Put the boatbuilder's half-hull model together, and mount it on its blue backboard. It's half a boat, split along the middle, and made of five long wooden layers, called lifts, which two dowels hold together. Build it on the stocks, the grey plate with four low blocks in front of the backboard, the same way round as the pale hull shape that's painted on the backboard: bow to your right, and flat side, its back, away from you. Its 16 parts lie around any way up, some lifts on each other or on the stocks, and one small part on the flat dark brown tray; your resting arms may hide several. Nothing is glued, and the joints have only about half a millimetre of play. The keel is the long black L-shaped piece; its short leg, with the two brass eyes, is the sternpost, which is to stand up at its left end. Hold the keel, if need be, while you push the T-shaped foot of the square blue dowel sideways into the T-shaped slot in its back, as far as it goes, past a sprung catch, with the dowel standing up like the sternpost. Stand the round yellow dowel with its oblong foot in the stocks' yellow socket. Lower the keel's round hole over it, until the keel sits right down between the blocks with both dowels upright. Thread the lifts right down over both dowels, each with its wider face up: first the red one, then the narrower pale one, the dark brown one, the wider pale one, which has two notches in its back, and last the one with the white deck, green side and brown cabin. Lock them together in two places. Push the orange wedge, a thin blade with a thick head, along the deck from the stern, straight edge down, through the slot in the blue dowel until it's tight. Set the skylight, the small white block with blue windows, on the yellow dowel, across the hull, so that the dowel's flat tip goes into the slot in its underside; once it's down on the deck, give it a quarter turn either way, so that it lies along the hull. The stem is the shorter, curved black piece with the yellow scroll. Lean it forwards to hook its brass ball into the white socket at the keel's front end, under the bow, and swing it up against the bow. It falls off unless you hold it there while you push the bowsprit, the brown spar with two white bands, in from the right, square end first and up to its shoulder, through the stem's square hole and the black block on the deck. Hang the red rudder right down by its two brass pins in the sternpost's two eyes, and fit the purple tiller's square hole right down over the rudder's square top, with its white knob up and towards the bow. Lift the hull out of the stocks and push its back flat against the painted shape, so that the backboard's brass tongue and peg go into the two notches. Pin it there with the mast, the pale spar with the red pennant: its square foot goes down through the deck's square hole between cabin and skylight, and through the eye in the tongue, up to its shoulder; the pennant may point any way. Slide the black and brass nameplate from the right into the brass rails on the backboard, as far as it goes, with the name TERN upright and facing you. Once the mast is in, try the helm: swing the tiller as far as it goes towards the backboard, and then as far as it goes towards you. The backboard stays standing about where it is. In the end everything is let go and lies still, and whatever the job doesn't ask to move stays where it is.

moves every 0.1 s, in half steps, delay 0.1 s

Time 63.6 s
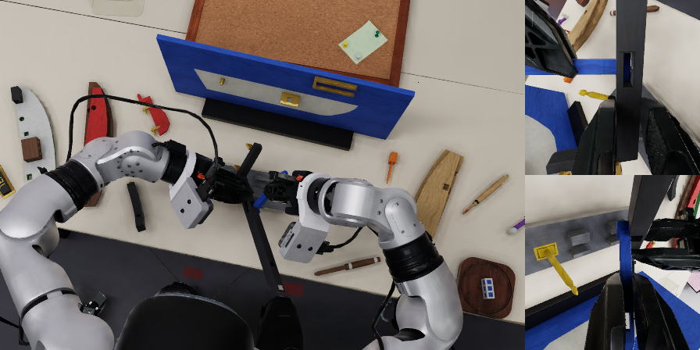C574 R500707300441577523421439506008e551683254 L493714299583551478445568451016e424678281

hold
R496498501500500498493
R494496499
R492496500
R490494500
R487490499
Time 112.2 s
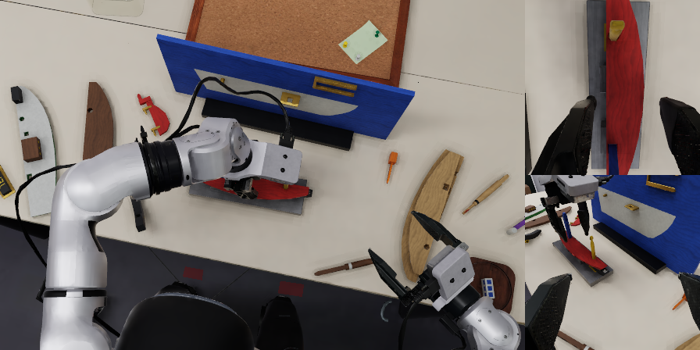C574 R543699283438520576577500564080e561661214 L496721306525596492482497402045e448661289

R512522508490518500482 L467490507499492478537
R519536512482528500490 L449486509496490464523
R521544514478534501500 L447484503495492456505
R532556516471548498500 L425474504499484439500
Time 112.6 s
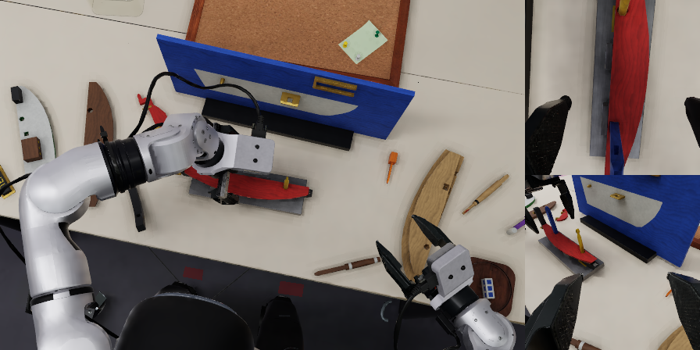C574 R545703284447525581584504554063e561660215 L488719309539592494489498401081e436662286

R540566514467558497500 L412464498503480428500
R541566512462564496500 L410452491509478418500
R540564506462566496500 L413440496515476417500
R540562498460566496500 L407436493517468419500
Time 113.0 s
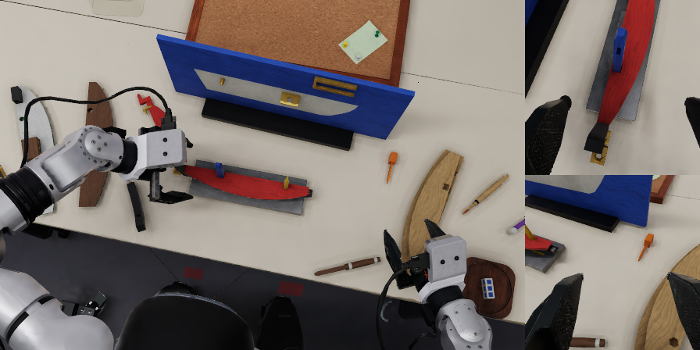C574 R552714287477543587597509521063e561659216 L468715309571570505507499400081e412664272

R541564491460568496500 L406426491520464420500
R535560482462560496500 L402424490521460436500
R529560475462552496500 L409424487520460451500
R525550472466540495500 L429442484514466468500
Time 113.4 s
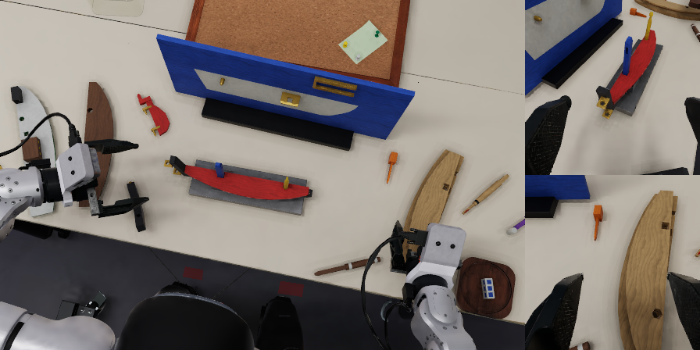C574 R559722288511559580598507481063e561664216 L451705307590534528529501404081e404662259

R520542477471534496500 L448460485509474476500
R510526481481520498500 L473482489503486485500
R502516489489508498500 L482498494499492494500
R503504493 L491506494496496501500
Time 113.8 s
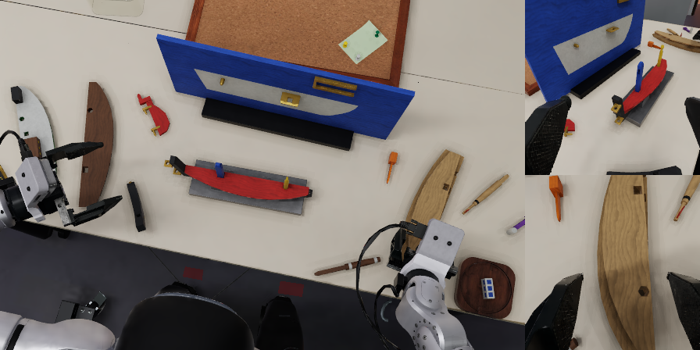C574 R562728285526569567593501463063e562669217 L444697305589519541541503409081e403659255

L491510494495496503500
L491510494495496503500
R499496504 L491512494495496503500
R499496504 L493510495
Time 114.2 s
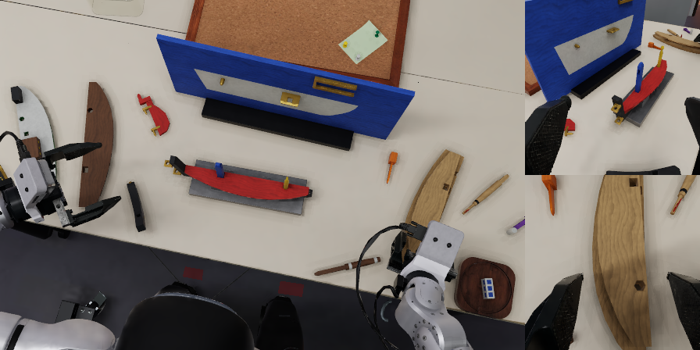C574 R562729284527570566593500462063e562670217 L443697305589519541542502409081e403658254

R498498502 L497506497
hold
hold
hold
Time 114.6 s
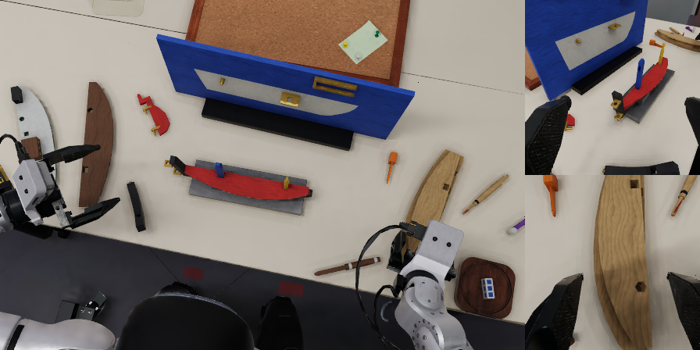C574 R562728285526570566593500463063e562670217 L443698304588520542543501410081e403658254

hold
R504510511
R509518521
R513524522
R512522508
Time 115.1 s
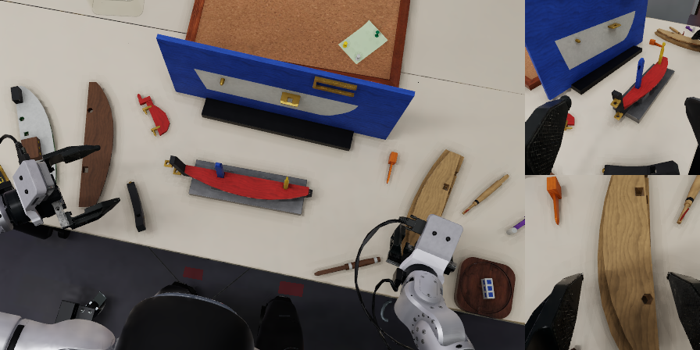C574 R563729288526569567593501463063e562673218 L443698304588521542543501410081e403658254

R509518506
R508514507
R506514511
R506514509
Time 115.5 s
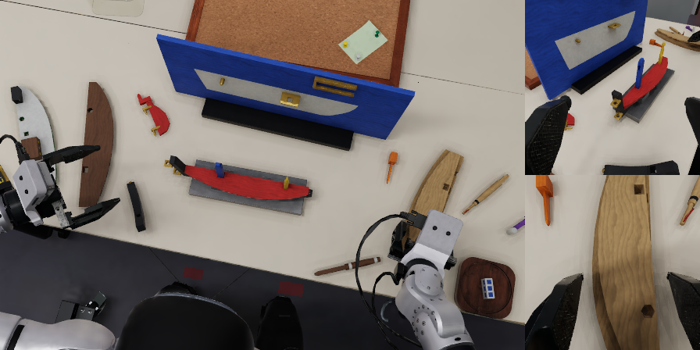C574 R564732289527570566593500462063e561677220 L443698304588521542543501410081e403658254

R506514509
R506514509
R506510507
R503506503
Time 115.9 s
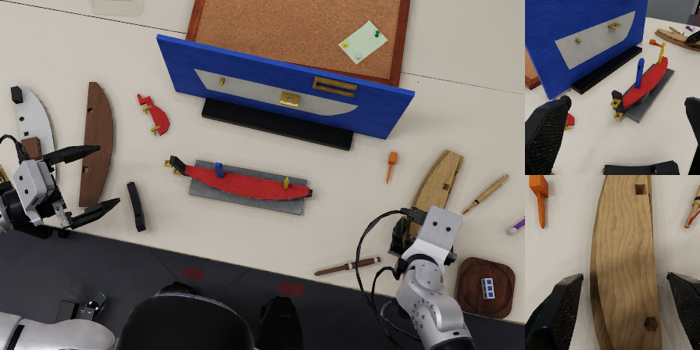C574 R565734291527570566593500462063e561679221 L443698304588521542543501410081e403658254

hold
hold
hold
R500500502500500502460
